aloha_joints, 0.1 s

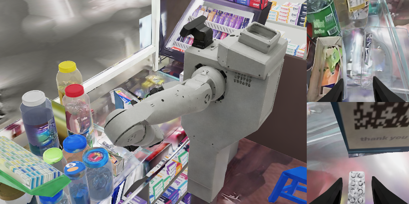R joints -24 -38 56 109 -32 -41 12, 476 52 33, 32 69 -65, 90 -43 0, 40. L joints -3 106 -58 -149 75 -24 -51, 300 331 155, 82 0 -58, -1 -100 -2, 39. Camera -562 1294 1275, 48 -67 -56, -81 -58 0
[-0.058, 1.857, -1.007, -2.606, 1.311, -0.415, -0.890, 0.43, -0.414, -0.659, 0.986, 1.909, -0.551, -0.708, 0.218, 0.44]

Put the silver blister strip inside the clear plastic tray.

[-0.058, 1.857, -1.007, -2.606, 1.311, -0.415, -0.890, 0.44, -0.415, -0.661, 0.999, 1.897, -0.544, -0.692, 0.221, 0.46]
